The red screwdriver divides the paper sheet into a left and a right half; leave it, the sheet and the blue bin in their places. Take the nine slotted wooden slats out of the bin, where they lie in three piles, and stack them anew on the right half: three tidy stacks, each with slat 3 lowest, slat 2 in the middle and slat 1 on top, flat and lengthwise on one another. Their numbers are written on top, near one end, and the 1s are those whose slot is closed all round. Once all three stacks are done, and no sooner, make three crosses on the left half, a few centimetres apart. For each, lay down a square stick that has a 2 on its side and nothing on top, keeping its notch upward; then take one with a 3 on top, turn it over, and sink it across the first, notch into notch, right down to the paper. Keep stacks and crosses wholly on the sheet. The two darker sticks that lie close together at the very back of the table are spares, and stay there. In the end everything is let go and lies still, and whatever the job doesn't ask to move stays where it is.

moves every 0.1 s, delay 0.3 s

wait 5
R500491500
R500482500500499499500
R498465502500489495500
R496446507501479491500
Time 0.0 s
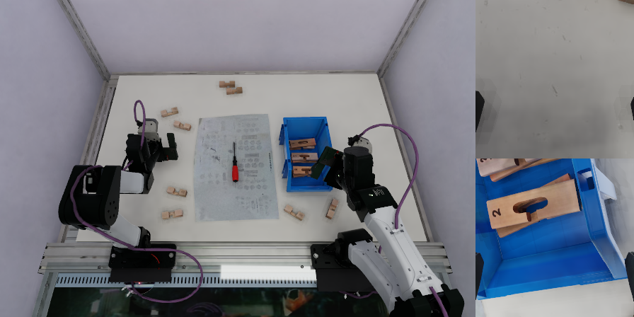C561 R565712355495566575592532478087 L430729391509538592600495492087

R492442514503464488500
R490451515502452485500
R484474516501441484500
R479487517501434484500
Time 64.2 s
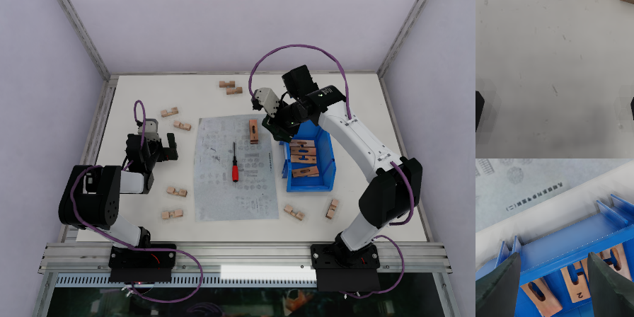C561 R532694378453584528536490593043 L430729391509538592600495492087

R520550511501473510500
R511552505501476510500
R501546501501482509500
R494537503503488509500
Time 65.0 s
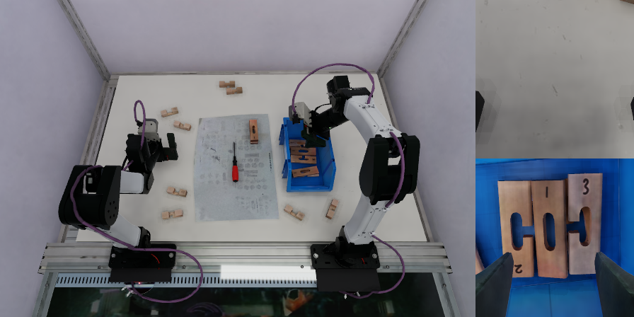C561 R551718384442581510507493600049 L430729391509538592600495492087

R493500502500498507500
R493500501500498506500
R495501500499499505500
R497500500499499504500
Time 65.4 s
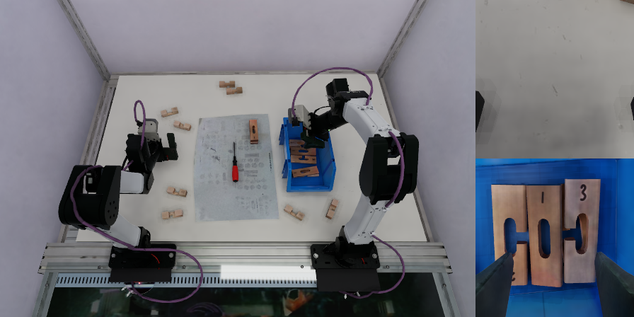C561 R551718385441580511505490599049 L430729391509538592600495492087

hold
hold
hold
hold
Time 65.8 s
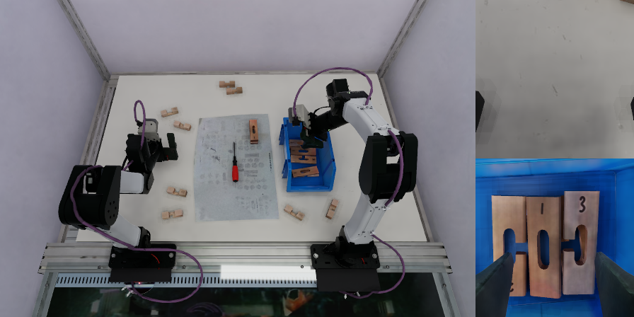C561 R549718385437577510505491600049 L430729391509538592600495492087

hold
hold
R501503501505501497500
R502506503510502494500
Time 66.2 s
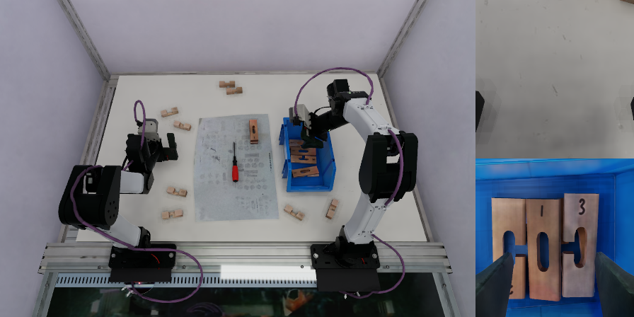C561 R549718385437577510504491600049 L430729391509538592600495492087

R502509505515502492500
R504507507518503490500
R504502513522503489500
R504502516523504489500
R505505517518504491500
R505505517514504493500
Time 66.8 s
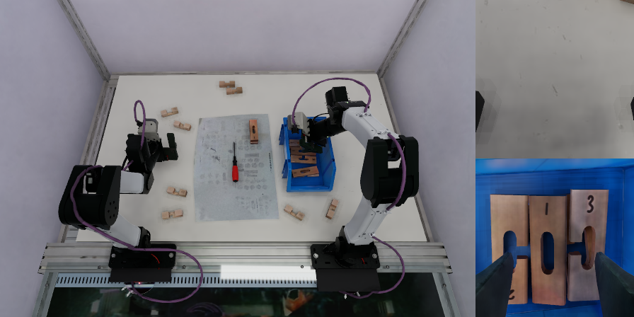C561 R550723384440578516504483599049 L430729391509538592600495492087

R505504518510504495500
R504506514507504496500
R504509510504503497500
R504512507502503497500
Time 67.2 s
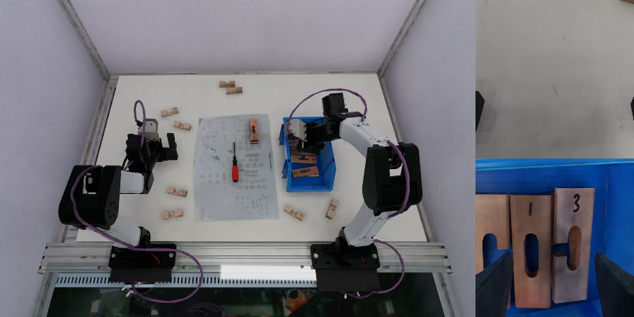C561 R550725387445579527503469595049 L430729391509538592600495492087

R504515505501503497500
R503514504501503497500
R503510502501502497500
R503507502501502497500
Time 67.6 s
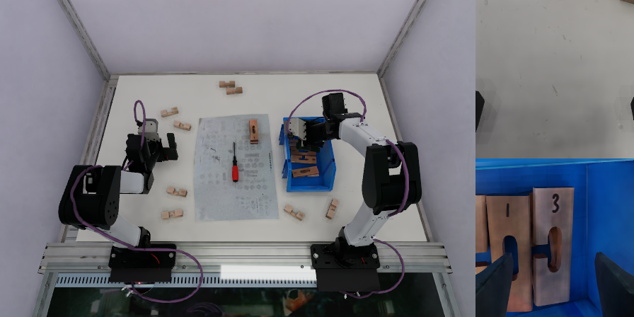C561 R550726389445578530503466594049 L430729391509538592600495493087

R503506502501503497500
R502506501501502497500
R502506501501502497500
R503506501500502497500
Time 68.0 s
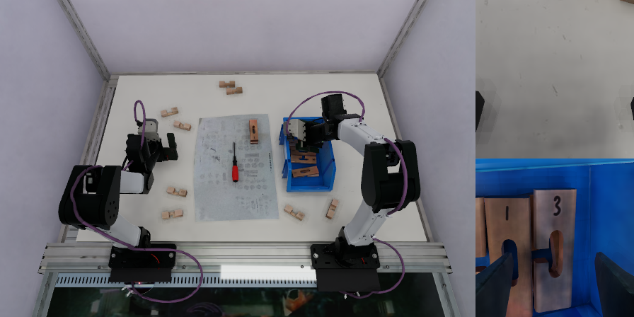C561 R550728389445578530503466594049 L430729391509538592600495493087

R503504501500502498500
R501502501
hold
hold
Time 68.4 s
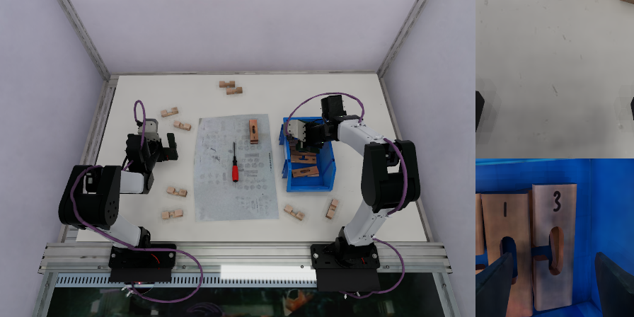C561 R551729390447579531504465594049 L430729391509538592600495493087

hold
hold
hold
R500501499
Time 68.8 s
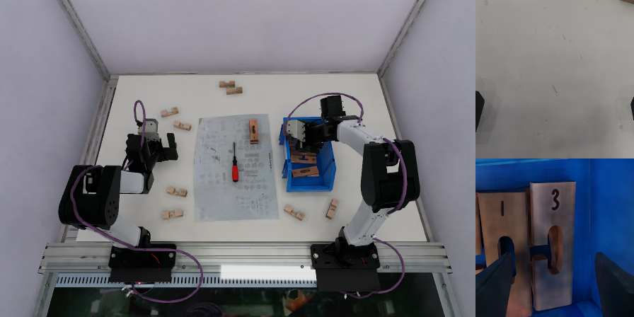C561 R551729390448579532505465594049 L430729391509538592600495493087

R500502498
R500505499
R500506501
R499507504
R499509505
R500509505
R500506503
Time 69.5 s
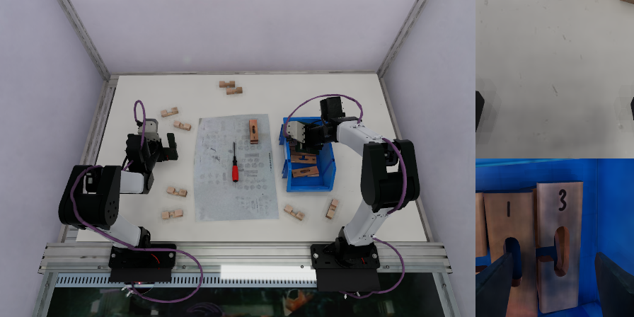C561 R551731389448579531505466594049 L430729391509538592600495493087

R500502503
R500499502
R500499502
hold
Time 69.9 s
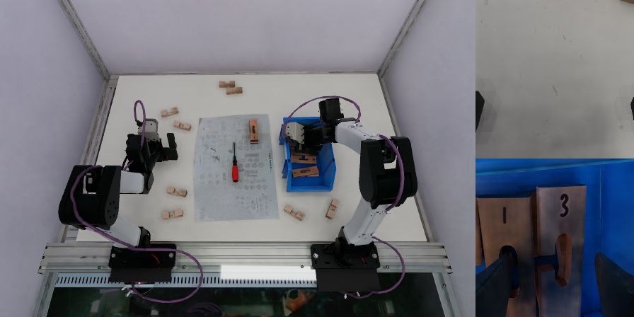C561 R551733390448580531505466594049 L430729391509538592600495493087

hold
R499499497
R499499494
R499499491
R500497490
R499495489
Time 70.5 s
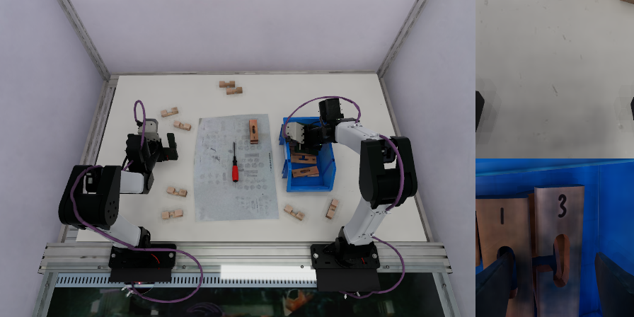C561 R551734390448580531505466594049 L430729391509538592600495493087

R499495487
R499495488
R499495491
R499495493
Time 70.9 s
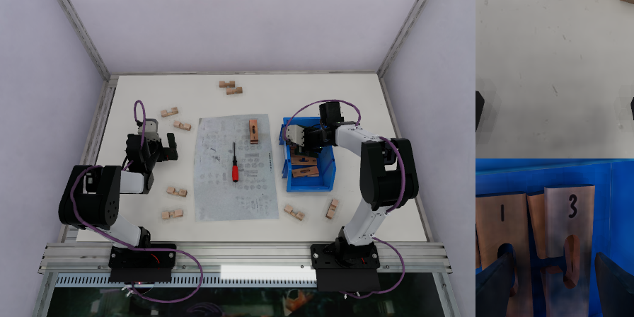C561 R551734388448579532505465594049 L430729391509538592600495493087

R499495494
R499495494
R499495495
R499495498
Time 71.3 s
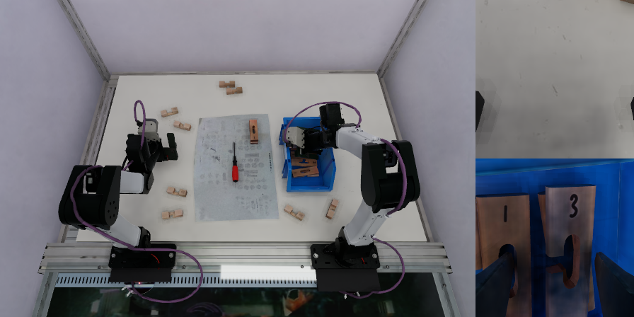C561 R551734387448579532505465594049 L430729391509538592600495493087

R500496499
R500498500
hold
R500499502
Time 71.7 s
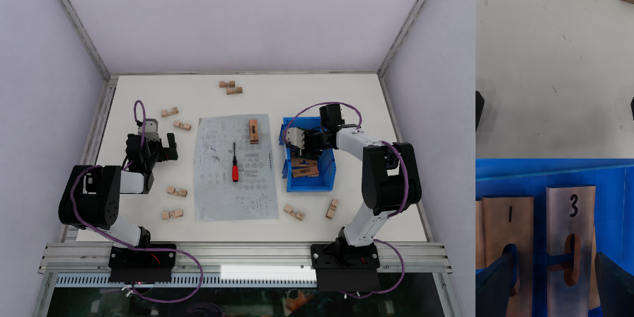C561 R551733386448579532504466594049 L430729391509538592600495493087

R500499502
R500499502
R500499502
R500499502
R500499502
R500499502
R500499502
R500491499
R500482496
R499474496498500501500
R497468499496500502500
R494465510489500505500
